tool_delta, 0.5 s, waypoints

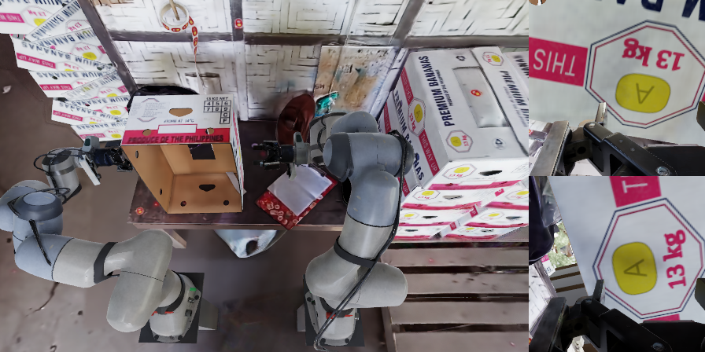R -50 1027 658, -100 0 -3, 3 -27 -96, 88. L -517 1027 651, 100 0 2, 1 97 -25, 87. Camera 1293, 0 88 48, 100 0 0

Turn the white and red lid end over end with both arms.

R501501547501500500500 L499501555499501500501
